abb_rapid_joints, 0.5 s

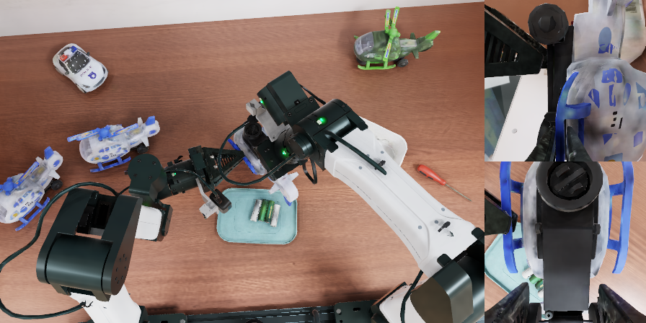R joints 30 96 84 -61 -5 0, 308 -44 177, 19 21 -96, 54 -84 -8, 45. L joints -13 110 28 81 60 91, 319 26 152, 29 -96 -1, -2 1 -100, 6. Camera 54 33 900, 32 -2 -95, -6 -100 0
T_ROB_R: MoveAbsJ [30.2,96.2,83.8,-61.2,-5.3,0.0], vmax, fine, tool0;
T_ROB_R: g_MoveTo 45.4;
T_ROB_L: MoveAbsJ [-12.8,109.8,27.7,80.7,60.2,90.5], vmax, fine, tool0;
T_ROB_L: g_MoveTo 5.9;

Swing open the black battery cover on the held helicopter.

T_ROB_R: MoveAbsJ [29.3,96.7,82.9,-60.3,-7.3,-0.5], vmax, fine, tool0;
T_ROB_R: g_MoveTo 40.8;
T_ROB_L: g_MoveTo 0.0;
